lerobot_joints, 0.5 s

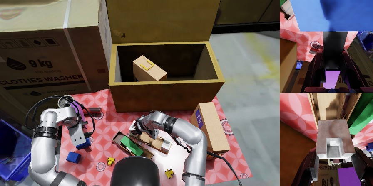R joints -105 -35 93 14 -80 -44 -6, 325 29 105, 22 44 -87, -89 46 1, 53. L joints -130 79 -124 29 -1 -69 -63, 290 267 190, 15 6 -99, -37 93 0, 22. Camera 3 0 899, 55 1 -83, 0 -100 0
{"right_j1.pos": -105.3, "right_j2.pos": -34.8, "right_j3.pos": 93.3, "right_j4.pos": 13.8, "right_j5.pos": -80.3, "right_j6.pos": -43.6, "right_j7.pos": -6.0, "right_grip.pos": 66, "left_j1.pos": -130.5, "left_j2.pos": 79.1, "left_j3.pos": -124.1, "left_j4.pos": 29.4, "left_j5.pos": -0.6, "left_j6.pos": -69.2, "left_j7.pos": -63.4, "left_grip.pos": 28}

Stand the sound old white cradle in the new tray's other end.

{"right_j1.pos": -104.1, "right_j2.pos": -36.0, "right_j3.pos": 94.4, "right_j4.pos": 13.8, "right_j5.pos": -82.9, "right_j6.pos": -42.0, "right_j7.pos": -8.5, "right_grip.pos": 15, "left_j1.pos": -130.5, "left_j2.pos": 79.1, "left_j3.pos": -124.1, "left_j4.pos": 29.4, "left_j5.pos": -0.6, "left_j6.pos": -69.2, "left_j7.pos": -63.4, "left_grip.pos": 0}
